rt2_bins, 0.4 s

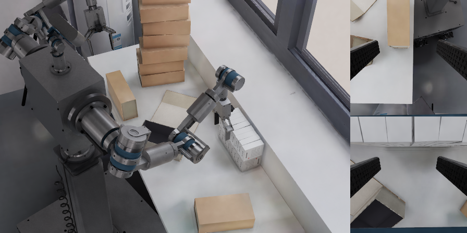R 565 -245 124, 6 -2 -100, -26 -97 0, 91. L 388 397 242, -8 -34 -94, -97 26 -1, 92. Camera -545 -1304 1840, 43 53 -73, 78 -63 0

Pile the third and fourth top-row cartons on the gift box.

0 133 122 125 129 128 126 51 128 128 128 128 128 128 0
